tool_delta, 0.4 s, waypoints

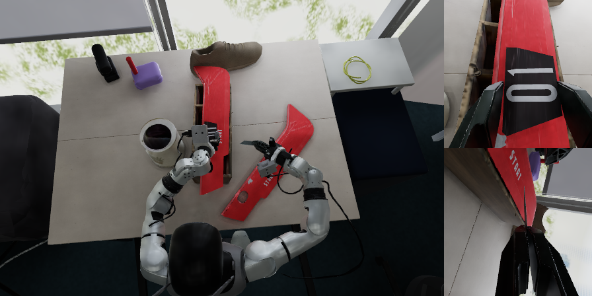R 107 882 331, -70 39 60, -29 -92 25, 2. L -50 894 372, 13 54 83, 97 -23 -1, 48. Camera 1059, -1 94 34, 100 1 0

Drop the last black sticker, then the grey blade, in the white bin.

R500500500500500500498 L505500497501500499489
